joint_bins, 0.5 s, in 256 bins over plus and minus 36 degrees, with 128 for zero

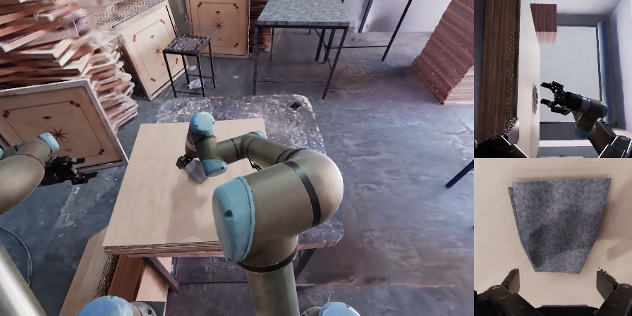R joints 114 -62 96 -147 -80 -24, 578 172 113, 25 31 -91, -77 63 0, 87. L joints 129 -36 63 -24 -155 274, 511 555 147, 23 -97 3, -1 3 100, 87. Camera -60 -54 895, 64 3 -77, 3 -100 -2

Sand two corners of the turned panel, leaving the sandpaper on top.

125 124 129 132 128 125 255 128 128 128 128 128 128 255
